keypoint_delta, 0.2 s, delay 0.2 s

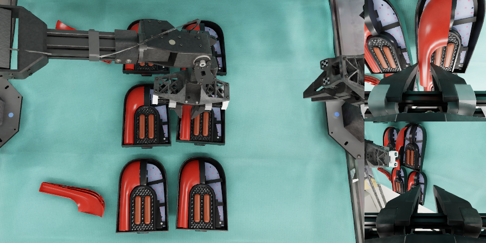R 253 576 189, -58 81 0, 81 58 -4, 20. L 19 696 184, -9 96 -26, 100 8 -6, 19. Camera 791, 1 97 23, 100 -1 0

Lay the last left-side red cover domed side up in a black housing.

R500500500496497500504502500 L500499508478499499516501497
